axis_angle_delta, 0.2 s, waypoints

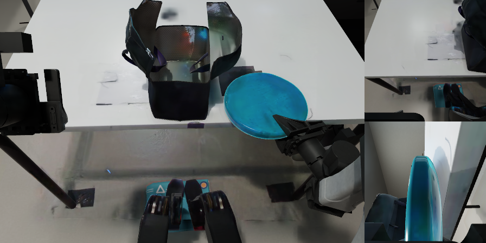R 452 -276 26, 97 25 -4, -4 -1 -100, 38. L 345 245 217, 74 -1 -67, -2 -100 -1, 74. Camera 47 5 611, 58 -4 -81, -5 -100 1

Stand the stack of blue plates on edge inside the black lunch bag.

right position: 0.3 0.0 -0.2; rotation: 0.21 0.97 -0.09 1.2; gripper: 0.0
left position: 0.0 0.0 0.0
